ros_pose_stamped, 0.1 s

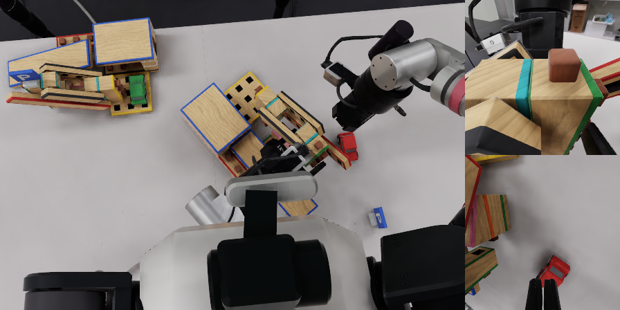R 309 -248 96, -18 29 -94, 50 -79 -34, 0. L 244 -144 141, 53 -78 -34, -83 -56 0, 74. Camera 82 21 1224, 15 -2 -99, -10 -100 0
right_pose: {position: {x: 0.3089, y: -0.2484, z: 0.0957}, orientation: {x: -0.946, y: -0.275, z: 0.049, w: 0.166}}
right_gripper: {position: 0.0000}
left_pose: {position: {x: 0.2442, y: -0.1440, z: 0.1409}, orientation: {x: 0.723, y: -0.383, z: 0.509, w: 0.266}}
left_gripper: {position: 0.0744}

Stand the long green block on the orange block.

right_pose: {position: {x: 0.3091, y: -0.2486, z: 0.0957}, orientation: {x: -0.946, y: -0.275, z: 0.049, w: 0.166}}
left_pose: {position: {x: 0.2440, y: -0.1433, z: 0.1274}, orientation: {x: 0.724, y: -0.383, z: 0.507, w: 0.266}}
left_gripper: {position: 0.0338}
